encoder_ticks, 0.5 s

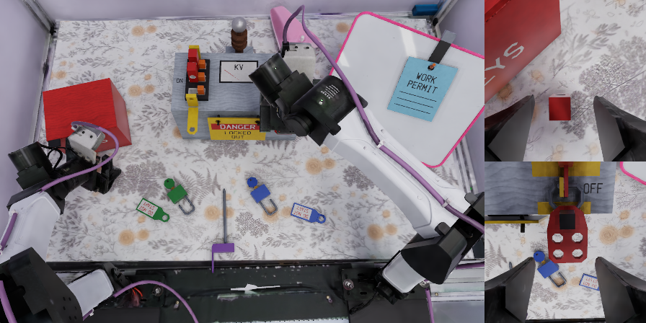R joints 41 103 103 -65 22 38, 331 -73 220, 54 -2 -84, -3 -100 0, 61. L joints 26 79 34 -12 41 43, 296 348 62, 66 -41 -63, -51 -86 2, 56. Camera 22 27 893, 31 -1 -95, -3 -100 0
2513,3221,3223,1308,2295,2482,61,2342,2942,2434,1912,2514,2542,56

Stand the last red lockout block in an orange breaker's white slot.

2513,3221,3223,1308,2295,2482,61,2344,2947,2437,1913,2504,2542,56
